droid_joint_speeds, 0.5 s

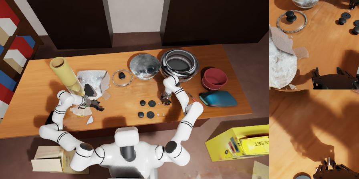R joints 63 73 -112 -60 -104 -102 248, 404 -268 13, 0 0 -100, -65 -76 0, 18. L joints -39 -65 79 97 90 105 -164, 359 221 102, 24 -35 -90, -82 -58 0, 61. Camera -109 -41 1102, 51 1 -86, -3 -100 -2

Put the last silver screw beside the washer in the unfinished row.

[0.11, -0.23, 0.10, 0.06, 0.12, -0.23, -0.10, 0.70, 0.00, 0.00, 0.00, 0.00, 0.00, 0.00, 0.00, 0.01]
